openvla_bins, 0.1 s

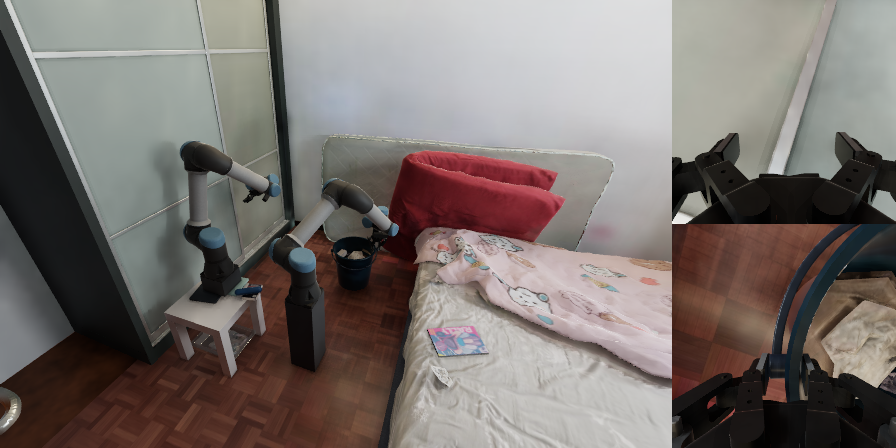R 266 162 2099, -9 87 49, -99 -5 -10, 28. L -582 -181 2051, -72 29 63, -26 73 -63, 85. Camera 1485, 0 -87 -49

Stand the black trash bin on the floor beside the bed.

128 128 128 128 128 128 1 128 128 128 128 128 128 255
